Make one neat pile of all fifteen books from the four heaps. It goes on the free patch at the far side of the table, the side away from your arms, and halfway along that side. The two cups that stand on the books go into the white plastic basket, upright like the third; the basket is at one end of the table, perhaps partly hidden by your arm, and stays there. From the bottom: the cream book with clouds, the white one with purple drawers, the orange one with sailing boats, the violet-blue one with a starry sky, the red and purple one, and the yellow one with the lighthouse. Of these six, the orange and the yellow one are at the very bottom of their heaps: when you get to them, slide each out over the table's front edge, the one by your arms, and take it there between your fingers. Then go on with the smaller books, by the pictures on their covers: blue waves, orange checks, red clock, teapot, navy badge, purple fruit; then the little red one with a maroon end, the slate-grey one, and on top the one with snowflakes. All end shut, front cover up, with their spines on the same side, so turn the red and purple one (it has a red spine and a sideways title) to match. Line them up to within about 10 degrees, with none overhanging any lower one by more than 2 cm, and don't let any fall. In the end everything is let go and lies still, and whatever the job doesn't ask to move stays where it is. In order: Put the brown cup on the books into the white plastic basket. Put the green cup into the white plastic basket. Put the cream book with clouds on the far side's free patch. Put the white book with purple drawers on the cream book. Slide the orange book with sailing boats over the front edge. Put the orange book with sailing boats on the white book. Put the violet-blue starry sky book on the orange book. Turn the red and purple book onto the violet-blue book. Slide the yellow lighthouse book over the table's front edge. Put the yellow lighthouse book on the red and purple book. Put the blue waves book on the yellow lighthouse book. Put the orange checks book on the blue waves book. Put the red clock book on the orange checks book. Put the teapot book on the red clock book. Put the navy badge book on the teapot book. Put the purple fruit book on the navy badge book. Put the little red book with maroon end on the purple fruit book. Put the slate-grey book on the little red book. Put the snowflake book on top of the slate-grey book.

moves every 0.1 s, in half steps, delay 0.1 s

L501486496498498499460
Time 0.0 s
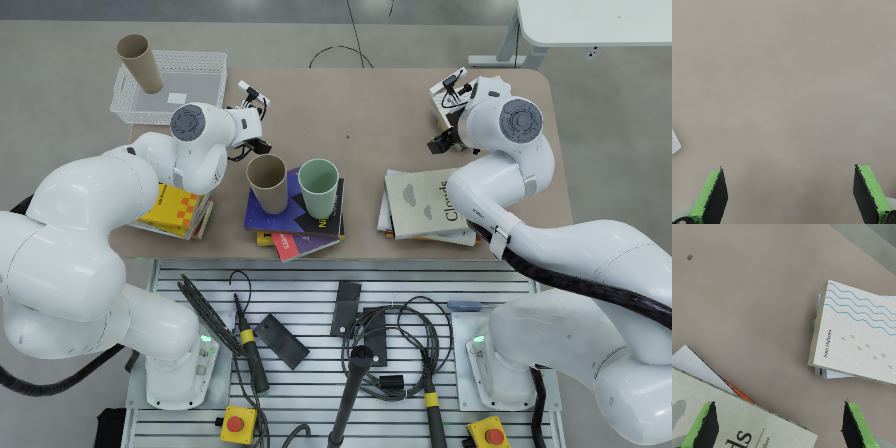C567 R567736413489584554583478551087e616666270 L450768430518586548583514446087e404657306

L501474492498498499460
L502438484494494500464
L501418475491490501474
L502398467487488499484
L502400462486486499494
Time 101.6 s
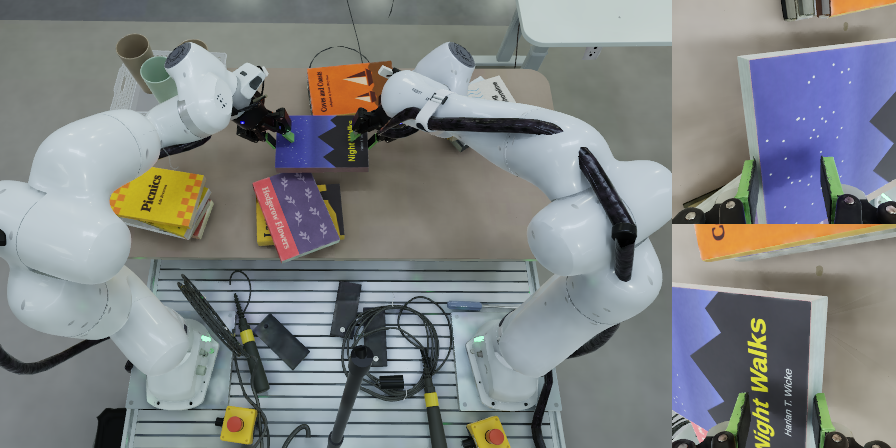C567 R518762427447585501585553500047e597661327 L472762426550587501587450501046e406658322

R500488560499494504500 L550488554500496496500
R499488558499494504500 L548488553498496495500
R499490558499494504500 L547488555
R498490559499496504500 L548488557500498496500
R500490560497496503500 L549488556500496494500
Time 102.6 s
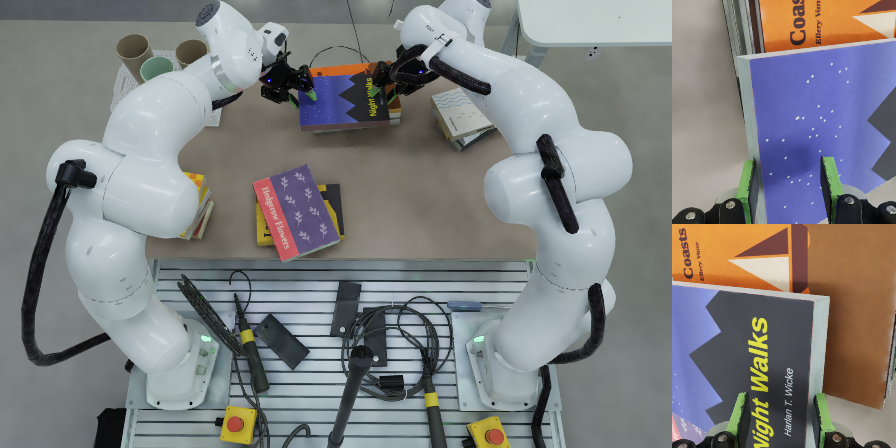C567 R531761458448585497585553507047e589672348 L485761454551586505585448507046e423667341

R497490557499496504500 L546488552500498496500
R490490532 L538490534
R486496525499496504500 L536496525500498496500
R485500522496496505500 L534500522
R487502529496498505500 L536502529
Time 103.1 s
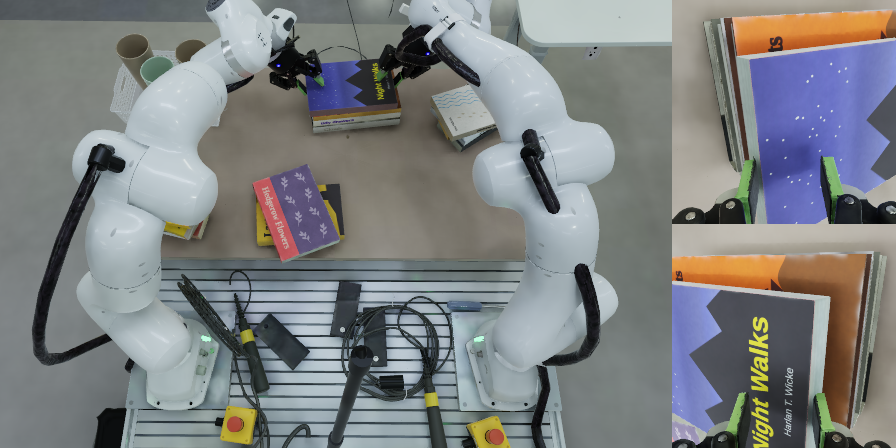C567 R536761471448585495585552510047e588680358 L490761465552585506585448510046e429672349

R485500522 L534500524
R480500507 L528500511
R477504499 L523504502
R475510499 L523510501500500496500
R474510501 L523510502
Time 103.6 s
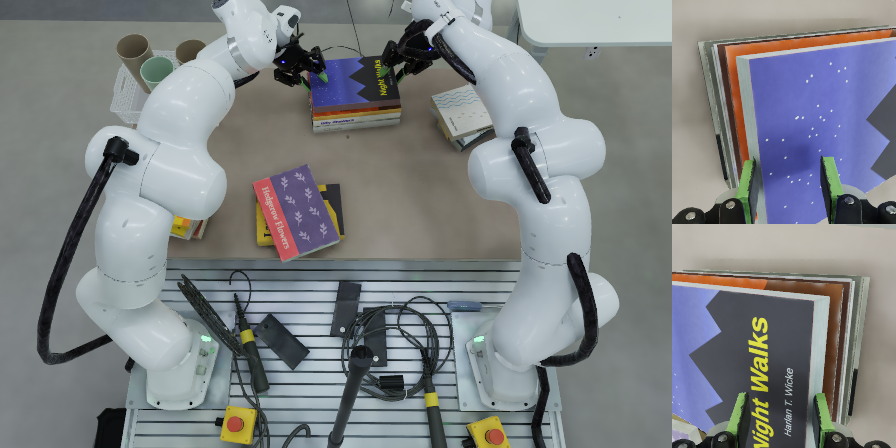C567 R537764474448585494585553510047e588684362 L491764468552585506585448511046e431676352

R477508499 L525508503
R477506499498498506500 L525506503
R475504499 L523504501
R475502497 L523502501
R475502497 L523502501
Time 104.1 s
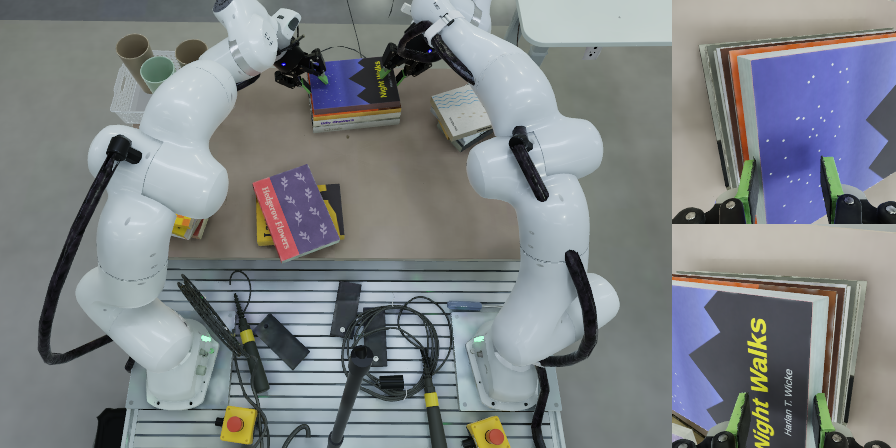C567 R537766475447585493584553510047e588685364 L491765469552585506584447511046e431676353

R475502497 L523502501
R474502496 L523502501
R474502496 L523502501
R475500497 L523502501
R475500497 L523502501
R474502496 L523502501
R474502496 L523502501
R475502497 L523502501
R475500497 L523502501
R474500496 L523502501
R474502496 L523502501
R489502500 L509504499
R504504501 L494506500
R516492504 L484492498
R526480506 L475480499
R516454491500504500500 L477452493500504500500
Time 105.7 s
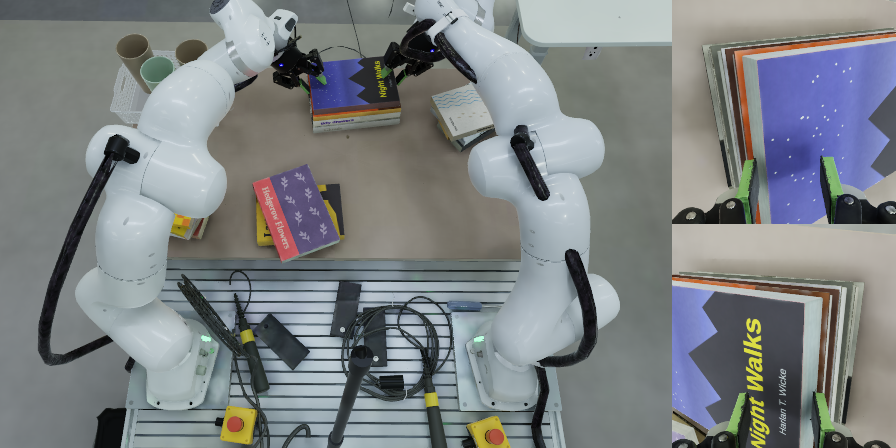C567 R540764476445584493583555510046e589683362 L489764469554584507583446511046e430675353

R506440474499506497500 L480444486500508500500
R490464449499512497500 L483464478499514502500
R485492438499518497500 L478490474499518502500
R486516430500522500500 L476510473499520502500
R484506431500520500500 L478504474500520500500
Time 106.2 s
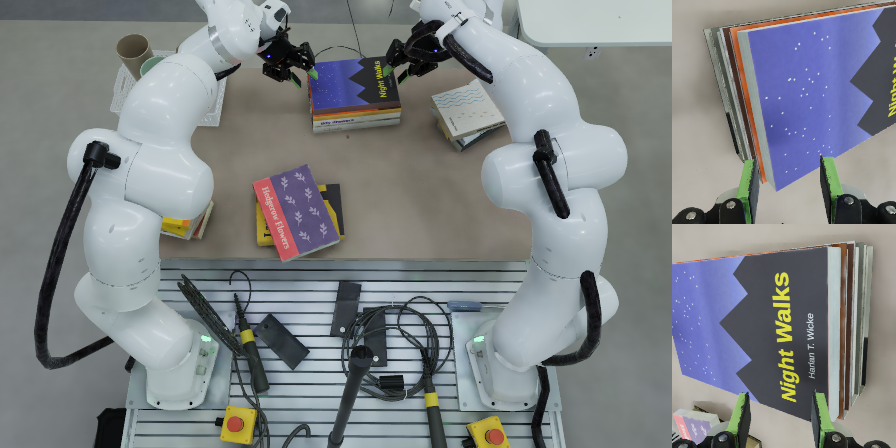C567 R537757464445584500584555500046e592673350 L484756464554584500584446500046e425672350

R484500431500520500500 L479500470499520502500
R483504433501520498500 L479500472499520502500
R481506433501520498500 L479504470499520502500
R481504433501520498500 L480502473500520500500
R482502435501520498500 L481502471500520500500
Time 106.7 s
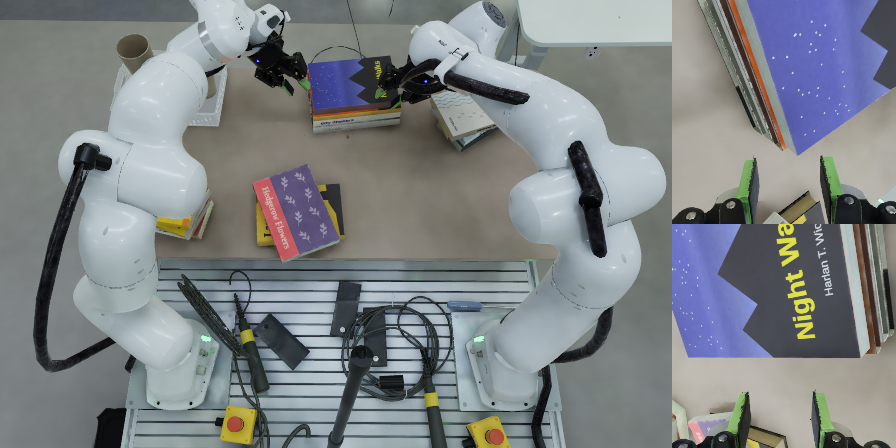C567 R533756449446584509582555487046e596664334 L480756457553584491583446486046e423671349

R480504434499520497500 L481502471499518502500
R478504436498518499500 L483504472501518503500
R477502437501518498500 L483502472502520501500
R479502438501520498500 L484502470500520500500
R476502435501520498500 L483502472499520502500
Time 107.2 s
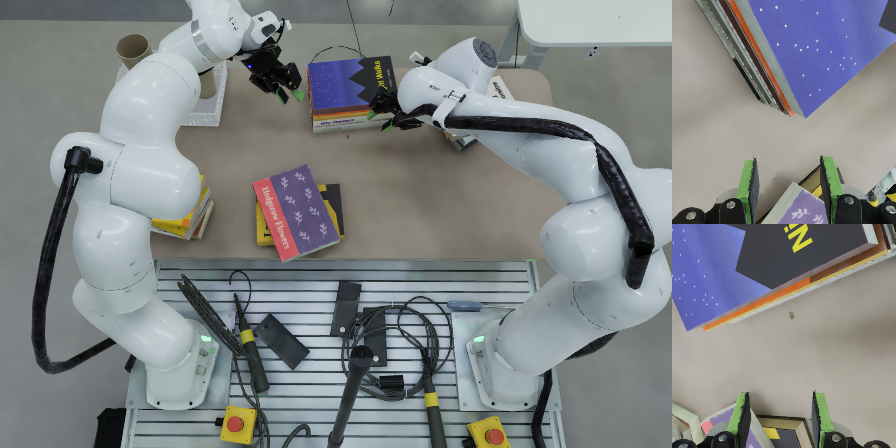C567 R526756430449584519578555471046e604659320 L476756449550585482579447470046e421669347

R475502437501520498500 L485502473499520502500
R476502439501520498500 L486502471499520502500
R473502436501520498500 L484502470499520502500
R475502437500520500500 L486502469500518500500
R475502439501520498500 L488502470500518500500
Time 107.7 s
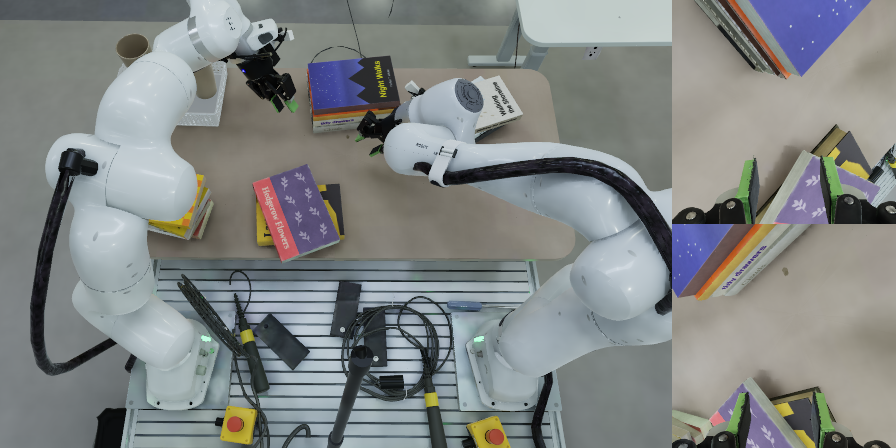C567 R519757414453584528572555457046e609657309 L473756441546585473573447457046e420668346

R474502440501518498500 L486502469499520502500
R473502442501520498500 L486502469499520502500
R473502442500520500500 L490500470502520501500
R471500442501520498500 L489502468502520501500
R472500440501520498500 L490502466499520502500
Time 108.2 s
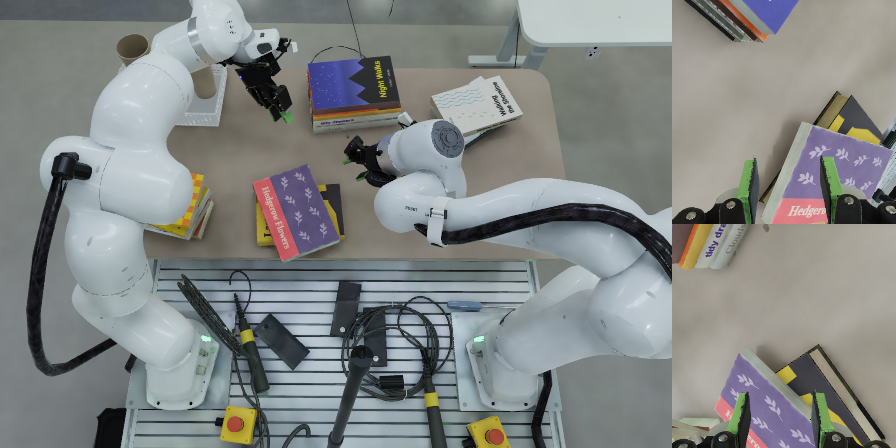C567 R511757398458584535563555445046e609658299 L471757433540585466564448444046e419667344

R471500442501520498500 L489502468499520502500
R470502443501520498500 L489502468499520502500
R468502445501520498500 L490502466500520500500
R469502443501522498500 L492502465500520500500
R469502443501522498500 L492504465501518503500
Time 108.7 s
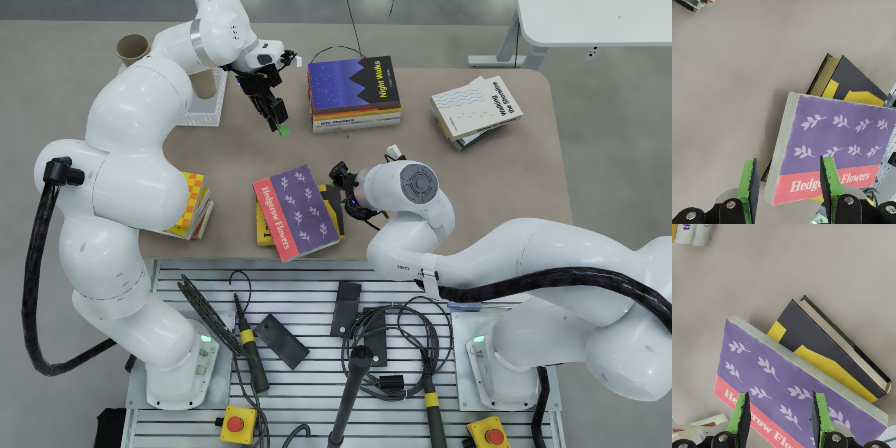C567 R503757382465584542552555435046e606660286 L469757424533585459553447434046e418665341

R468502445501520498500 L493502463501520503500
R465502446501520498500 L491500462502520501500
R466502448501520498500 L490502464500520500500
R480500469501514498500 L493502478500512500500
R483500476501512498500 L496502481499510502500
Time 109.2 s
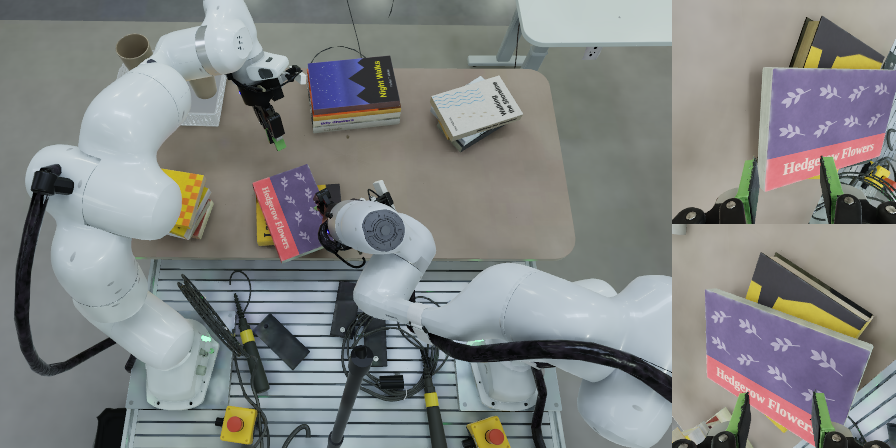C567 R495757368472584547542555428046e602664275 L468757415526586455542448426046e417664337

R481502478501512498500 L495502481499510502500
R476502467501512498500 L494502476499512502500
R487500478501510498500 L495500485502508501500
R490502487501508498500 L494500489500506500500
R487502489498506499500 L495502490500506500500
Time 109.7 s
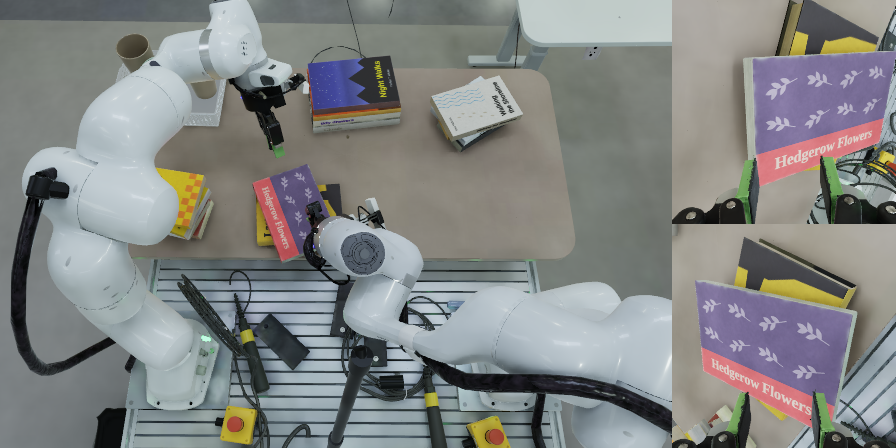C567 R491757362477584550535555424046e599667269 L468757411522586454537448422046e417663336

R488502487500506500500 L495502490499506502500
R494500489 L497502490501506503500
R494502489501506498500 L497500490500506500500
R492502488499506497500 L495502490
R489500489501506498500 L495502492500504500500
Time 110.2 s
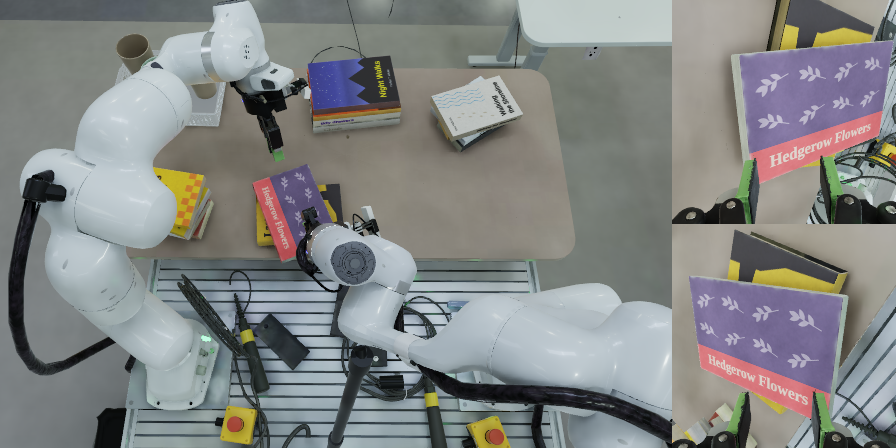C567 R488757359479584550533554423046e598668268 L468757409520586452533448421046e416662334

R494500493 L496500494
R501502498
hold
L497502501
hold
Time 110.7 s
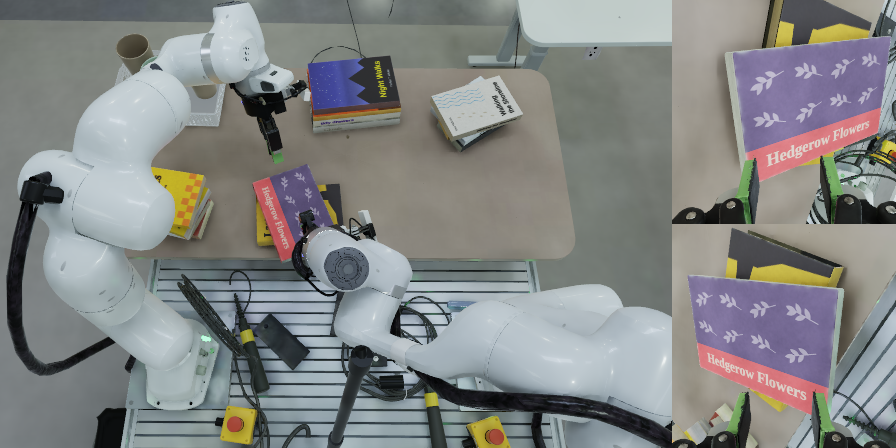C567 R488757358480584551531555422046e596668267 L467757408519586452532449420046e416662334

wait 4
R498514499 L500512500
R496524499 L500524500
R496544500 L501546498
R497556503499502502500 L504558495500502500500
R497564503 L505562493
R496556505 L506556496
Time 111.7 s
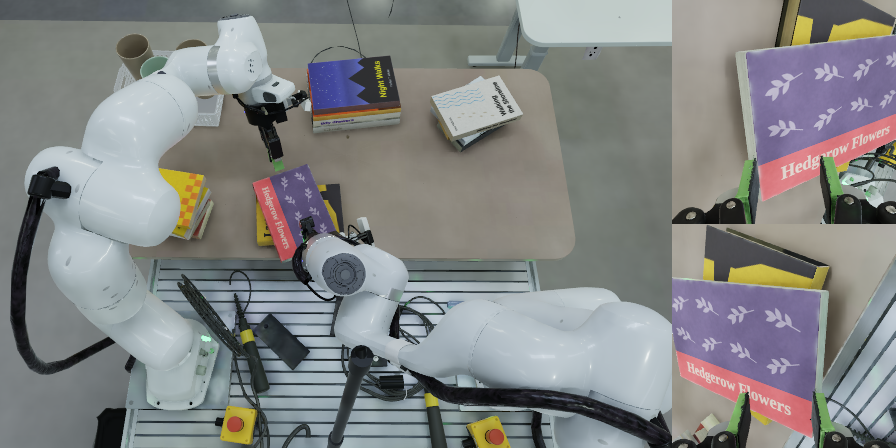C567 R487769358481584550530554421046e592669268 L467769407518586452532449420046e418663336

R497534503 L503532499
R499528504 L503526497
R497530501 L503526497
R499532504 L503530497
R496514511 L506518490
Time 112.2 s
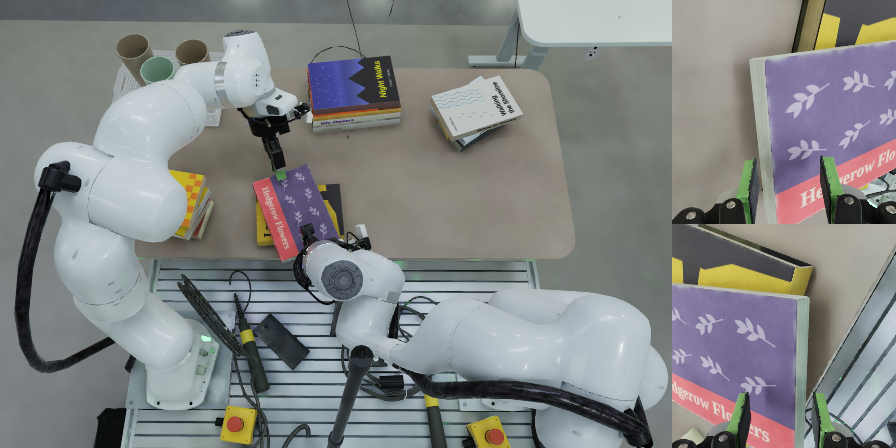C567 R487778359481584551530554422046e586669271 L467778407518586452532449420046e419664338

R494500515 L508500484
R493498517 L507496481
R497500514 L507498483
R496496509 L506500485
R498494512 L507500481
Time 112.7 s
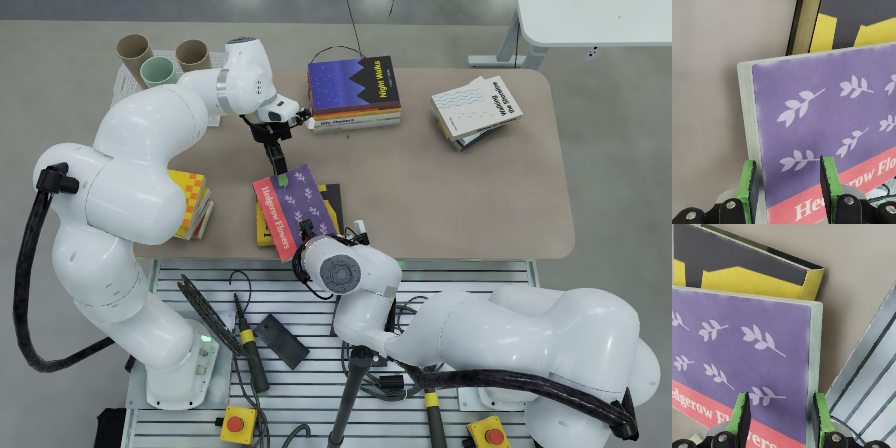C567 R486778361480584550530554421046e583669273 L468778404518586453532449420046e419664337

R496492516 L509500476
R498492516 L509498478
R498492516 L509498478
R499492514 L509498478
R499492514 L509498478
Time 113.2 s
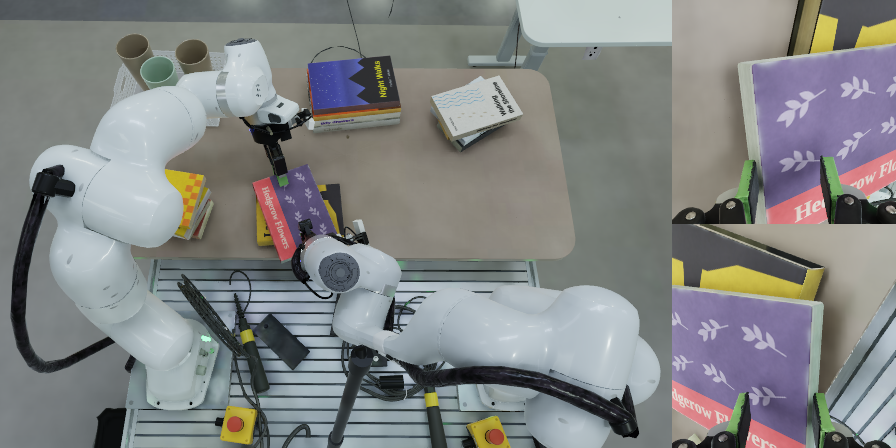C567 R486778361481585550531553421046e584668273 L468778404518587454532451419046e418663336

R499492514 L509498478
R499492514 L509498478
R499492514 L509498478
R499492514 L509498478
R499492514 L509498478
R499492514 L509498478
R499492514 L509498478
R499492514 L509498478
R499492514 L509498478
R498482516 L509490478
R498474516 L509482476
R502454522504496501500 L510460480
R505440530504494501500 L512444485494498498500
R504454527 L511460483494498498500
R501478520 L511486476494500500500
R499490514 L510502474494500500500
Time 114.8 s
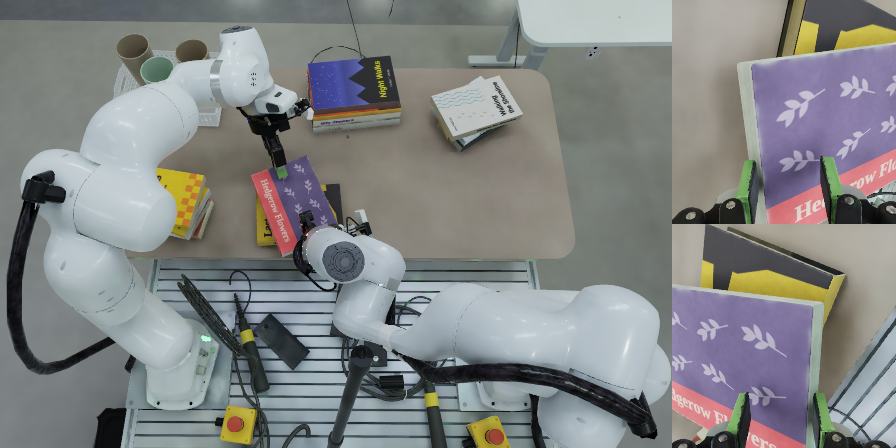C567 R487771363480585549533553422047e588667273 L468771405519587455533451419046e417662334

R497488518 L511498476494500500500
R496486520 L511494478494502498500
R496486520 L511494478494502498500
R496486520 L511494478494502498500
R497486518 L511494478494500498500
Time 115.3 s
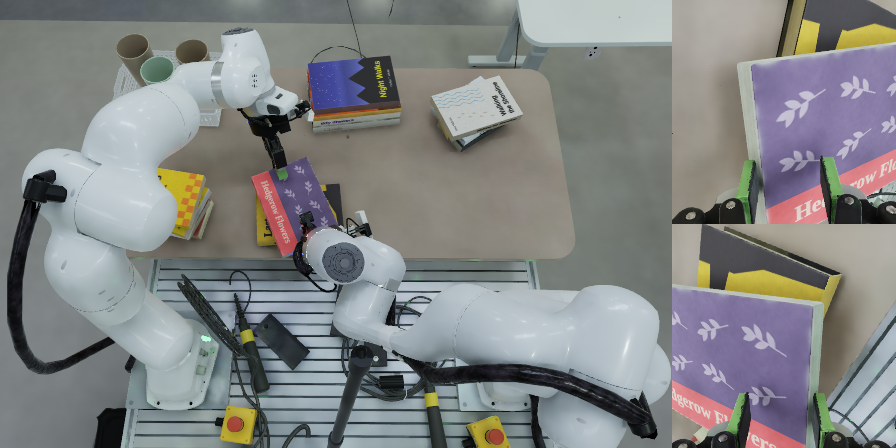C567 R487771363480585549533553422047e589667274 L469771405519587455534451420046e417662334

R497486518 L511494478494500498500
R497486518 L511494478494500498500
R497486518 L511494478494500498500
R497486518 L511494478494500498500
R497486518 L511494478494500498500
R508468535504494501500 L513476490494494498500
R518452552504488501500 L516460504494488498500
R525444563503484503500 L516448513493484497500
R525450561503482503500 L520452510493484497500
R525452561503480503500 L522458511493484497500
R524450561502482505500 L524460511493484497500
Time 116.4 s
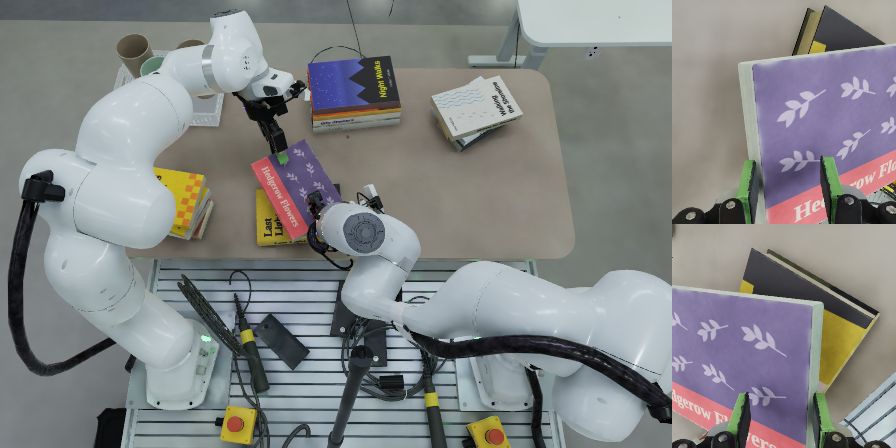C567 R493762373475585547542553427047e594664278 L469762412525587458544451424046e416662335

R522454564502482505500 L523462513493484497500
R522458564503480503500 L525466514493484497500
R523464567502478505500 L527470515493482497500
R523466569502480505500 L527472515493482495500
R520472570502480505500 L528478517493482495500
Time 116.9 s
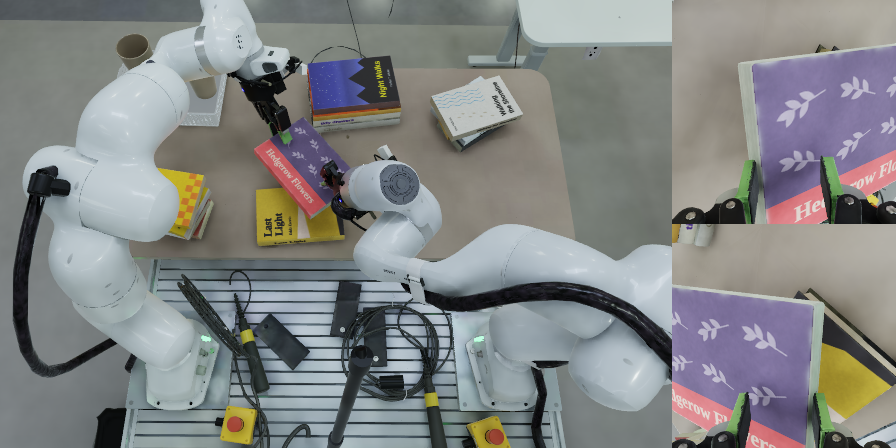C567 R502754388467585541555553435047e602660288 L471755423532587463557451434046e417664338

R518476569502478505500 L530482518493482495500
R518482569502478505500 L531488519495482496500
R517484571502480505500 L533490519496482494500
R516486569502480505500 L532492517495482496500
R516488570502478505500 L531494519493482495500
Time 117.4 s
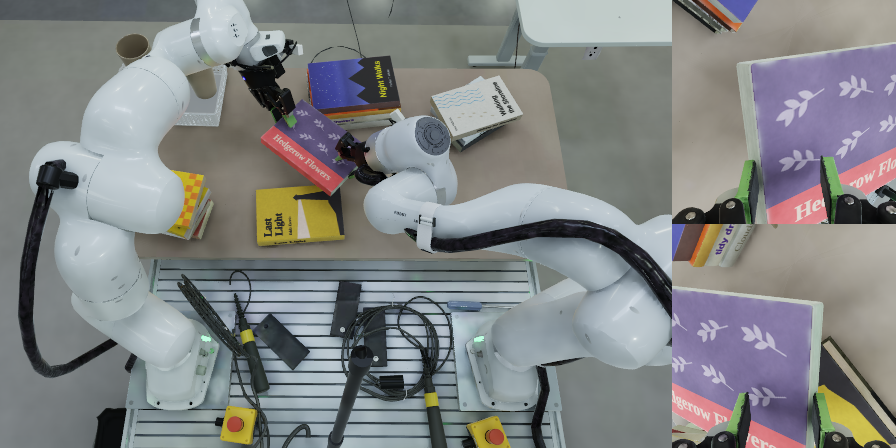C567 R510753404459585533566553447047e605658300 L474753432539587469568450446046e418665341

R516490570503478503500 L533494519495482496500
R512490569503480503500 L533494519496482494500
R511488566501480503500 L535492520498482495500
R511490566500480504500 L535492520498480495500
R510490568500480504500 L536494523498480495500
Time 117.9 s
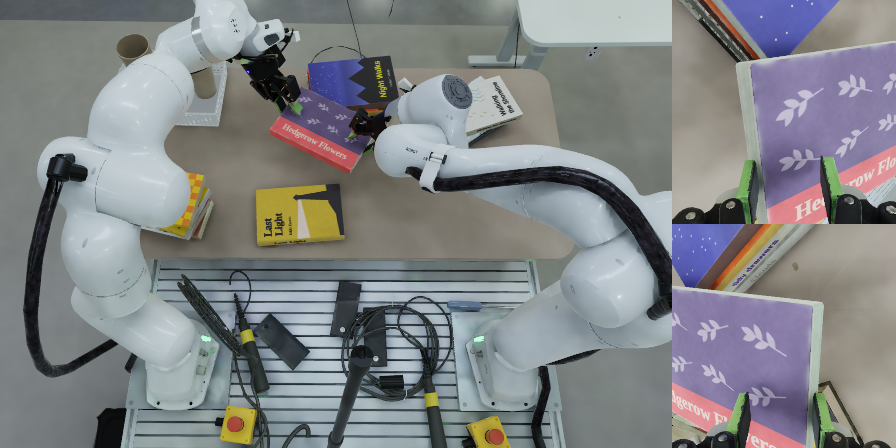C567 R518753420454585525575553460047e604658311 L477753441545586477576449460046e419667344

R508492568502480505500 L536494523496482494500
R506492567503480503500 L538494523496482494500
R504490566503480503500 L538494523498482495500
R504492566501480503500 L538492523500480496500
R503492563499480504500 L541492522498480495500
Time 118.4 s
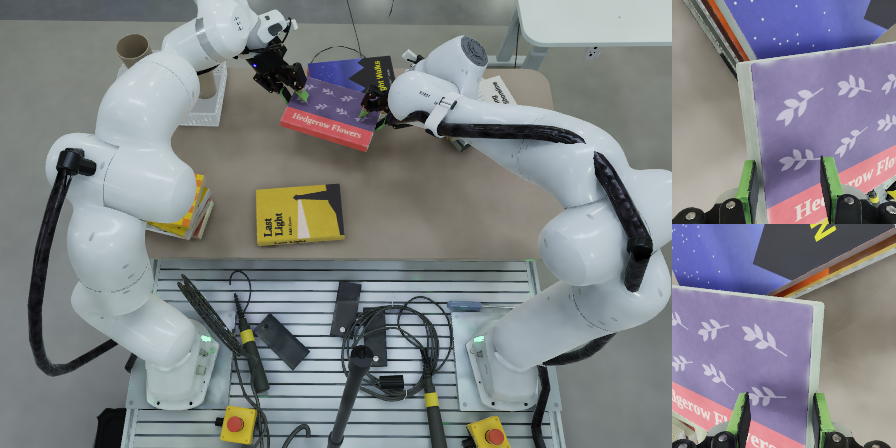C567 R524754435450585517580553473047e601659322 L480754449549586484582449473046e421669346

R502492565500480504500 L542494525498482495500
R501492565500478504500 L543494527498482495500
R499492564501478503500 L543494527500480496500
R499492564499480502500 L544492526500480496500
R497492563499480504500 L544492526500480496500
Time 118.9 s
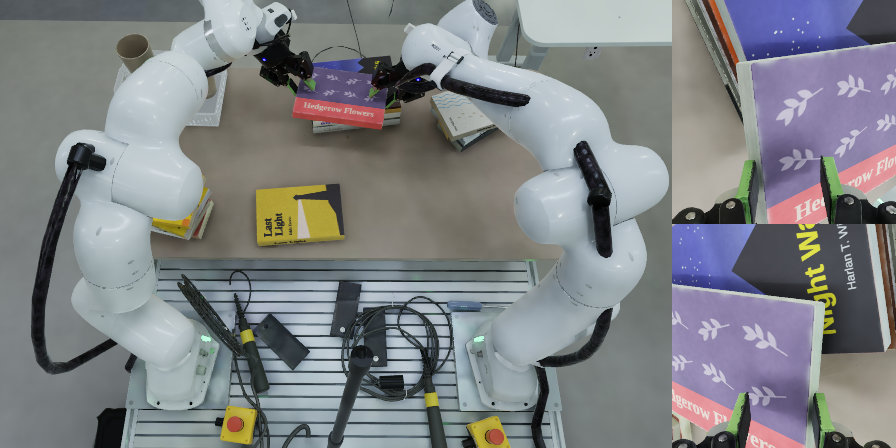C567 R530754453448585507584553490047e597666339 L485754458551586494585448491046e423671349

R495494562500478504500 L545492528498482495500
R495494562500478504500 L546494531500480494500
R493492557499480504500 L545494528500482494500
R487490534499488504500 L537492514500488494500
R484496526499490504500 L534496511500492496500
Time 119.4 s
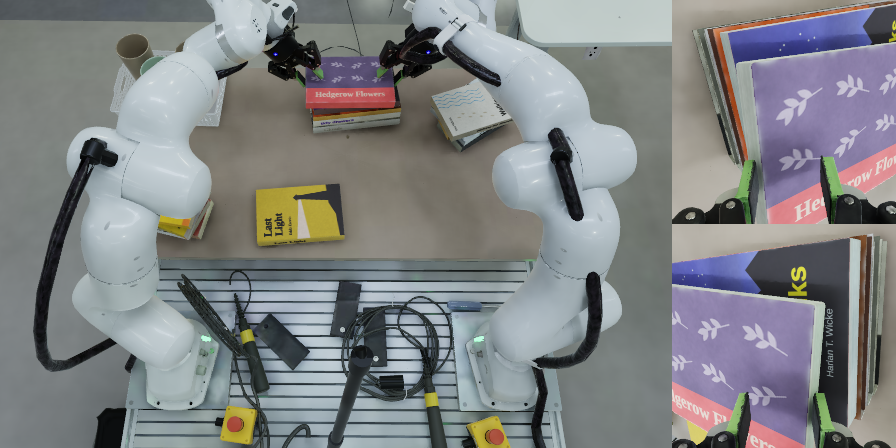C567 R535755468447585497585553503047e594675355 L489755466552585503585448504046e426673351

R482500523501490503500 L534500513500492496500
R485504528499488502500 L535502514501490496500
R483502521499490504500 L534500511501492496500
R478502507499494504500 L528500505500496496500
R475504499 L525504501
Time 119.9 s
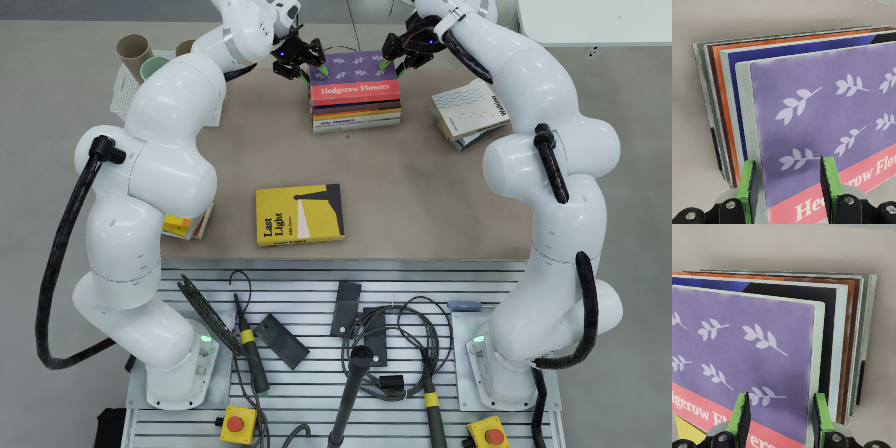C567 R537757474448585494584553510047e594682362 L491757469552586506585448510046e427674352

R475508497 L525508501
R477508498 L526506499502500494500
R475508497 L526504499502498494500
R475508497 L524504499500498494500
R474504496 L524500499
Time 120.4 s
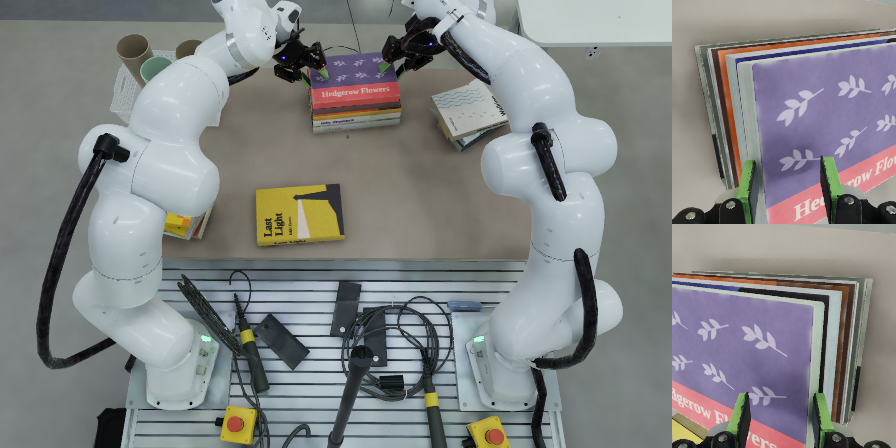C567 R537760475448585494584553510047e594683363 L492760469552585506584448511046e428675353

R474502496 L524498499
R474502496 L524498499
R474502496 L524498499
R474502496 L524498499
R474502496 L524498499
R474502496 L524498499
R474502496 L524498499
R474502496 L524498499
R474502496 L524498499
R474502496 L524498499
R474502496 L524498499
R474502496 L524498499
R474502496 L524498499
R487504499 L510498497
R504504501 L494500498
R514492503 L484488496
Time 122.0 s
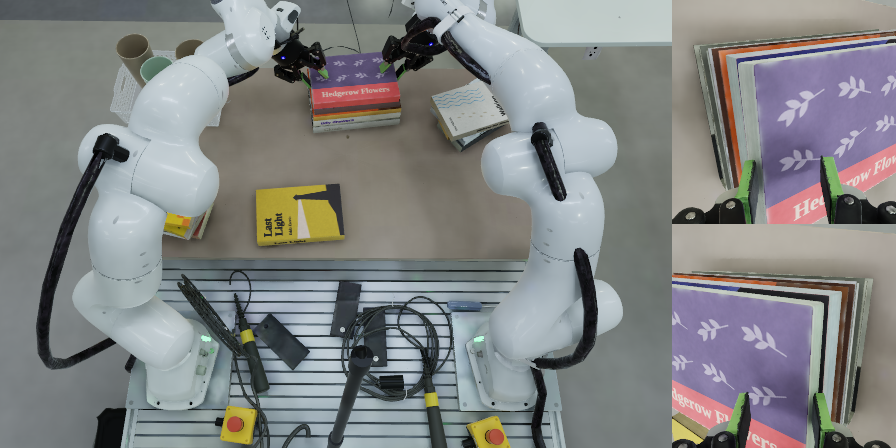C567 R537760475446584493584554510046e594683363 L492760469553584506584446511046e427674352

R526480506 L475474497
R516454493503496497514 L481450484501502503540
R504442480507494492514 L488442470499502508540
R484466457517492485511 L492464448498500512538
R481500443522492481500 L491490434498500516529
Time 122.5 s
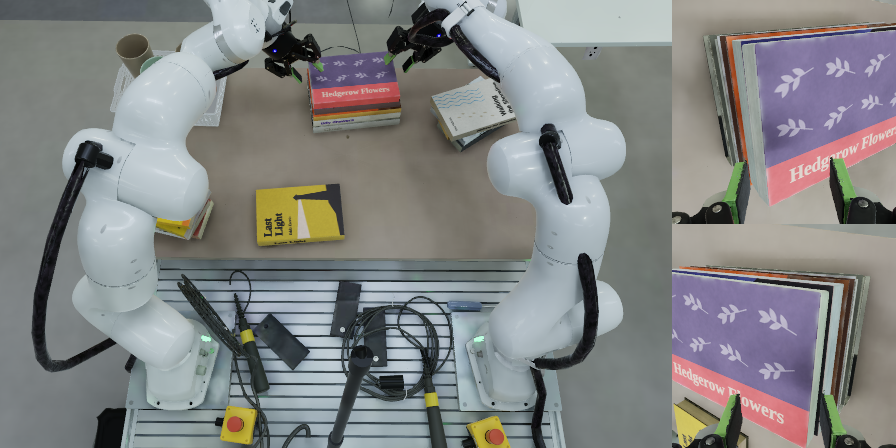C567 R539750472450587496585550516060e595678358 L488750464550587506586450510068e424670347

R480522434526490478500 L487508428497500518519
R482516435526490478500 L490500432499500519510
R483506438526490478500 L487500433500502517500
R483510438526490478500 L487504433500500517500
R483512438528490479500 L488510431498500516500
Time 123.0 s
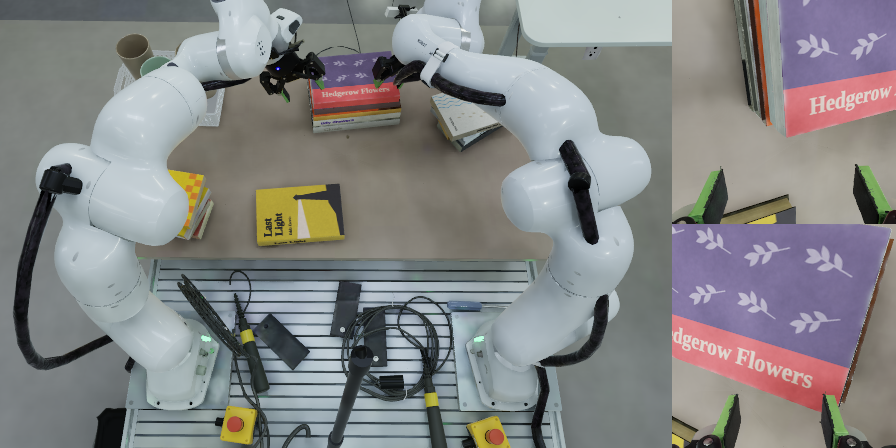C567 R533753457465593511590529533060e594667340 L485751448536593504593463510087e420664336

R483512438527490480500 L490510432497500518500
R484512436525490480500 L489514434498500516500
R483510438525490480500 L489518434500502517500
R481510439526488482500 L489522435500502517500
R483512438526486482500 L488524437500500517500
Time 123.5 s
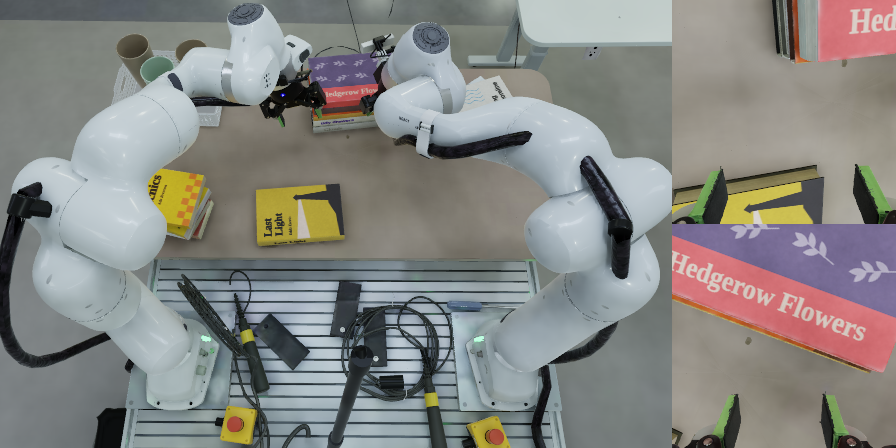C567 R528755441480593530588504547060e598660325 L482755431521598502597479509087e415660327

R483512438524486483500 L492526439498500516500
R483512440524486483500 L492526439499500514500
R483512440524486483500 L490528438499500514500
R483514438525486484500 L489528440501500515500
R483512440525484486500 L489526444501502515500
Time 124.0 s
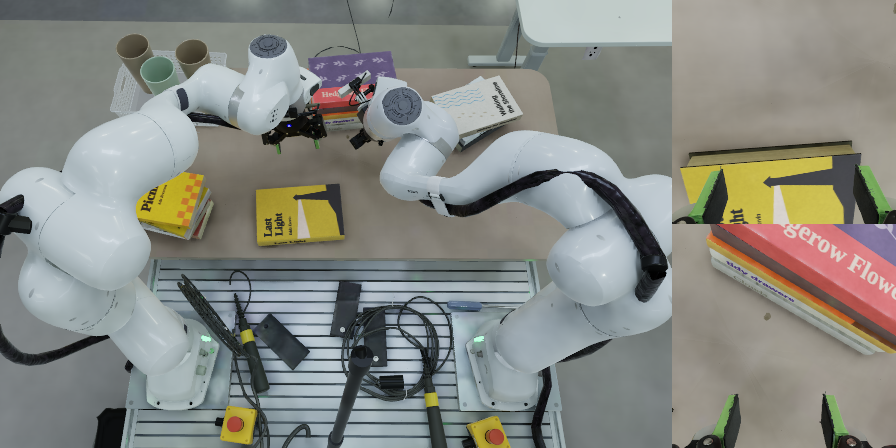C567 R522759424490587549578477558060e602658314 L480763413505600500599495509087e411658321

R483512440523482485500 L492524448499502514500
R485514440522482487500 L494512472500500506500
R481514439522482487500 L497500492
R483514438522482487500 L497496501
R483512440522482487500
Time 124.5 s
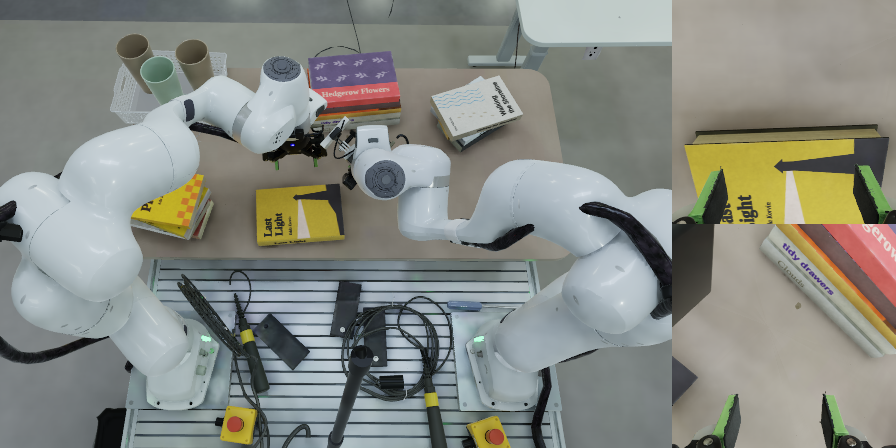C567 R516763407490577563563455564060e604657307 L479766407500600500600500508087e410658318

R483512440522482487500
R485512445522484487500
R492506465514490492500
R492502471512492496500
R494502472513490494500
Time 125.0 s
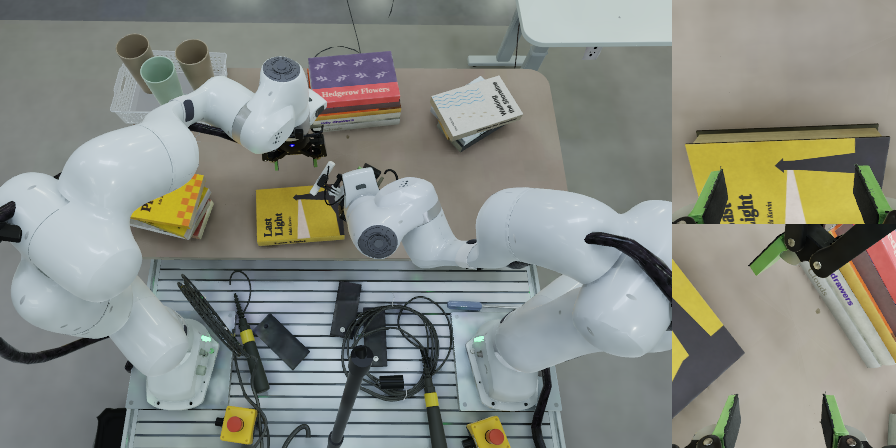C567 R513765396488567573550441563060e604658301 L479766407500600500600500508087e410658318

R492504465515492495500
R496500473512494496500
R497498486507496498500
R499500487504496500500
R497500486505496498500
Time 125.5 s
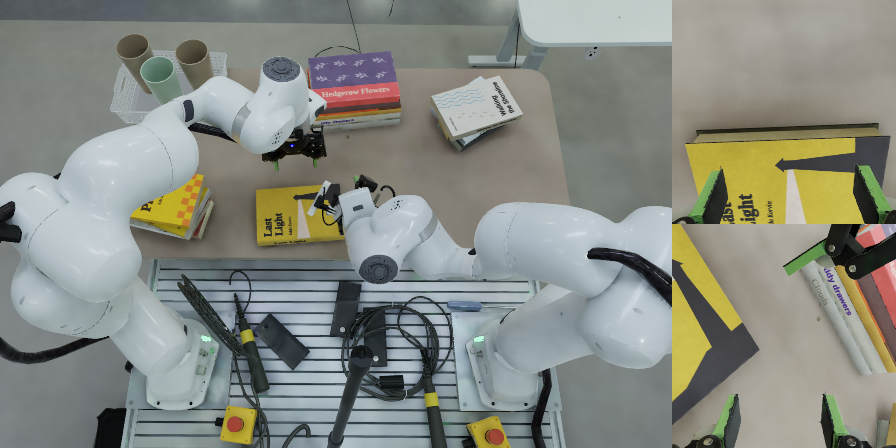C567 R511765390486561578545434560060e604658299 L479766407500600500600500508087e410658318

R498500482507496498500
R498500484507496498500
R499498485507496498500
R499498487507496498500
R501500492
